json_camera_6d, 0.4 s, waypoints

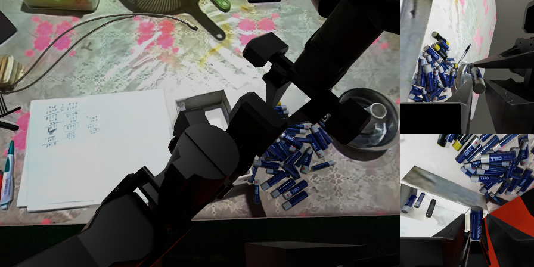R 120 -26 452, -31 57 76, 67 70 -25, 25. L 93 -4 437, 67 -44 60, 31 -57 -76, 11. Camera 545, 0 -33 -94
{"right": {"position": [0.120, -0.026, 0.452], "rotation": [0.671, -0.431, 0.603, 0.671, 0.698, -0.248], "gripper": 0.025}, "left": {"position": [0.093, -0.004, 0.437], "rotation": [-0.678, -0.693, 0.246, 0.310, -0.572, -0.759], "gripper": 0.011}}

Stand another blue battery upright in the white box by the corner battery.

{"right": {"position": [0.139, -0.037, 0.442], "rotation": [0.702, -0.424, 0.573, 0.645, 0.720, -0.257], "gripper": 0.020}, "left": {"position": [0.078, 0.001, 0.430], "rotation": [-0.685, -0.688, 0.239, 0.347, -0.597, -0.724], "gripper": 0.006}}
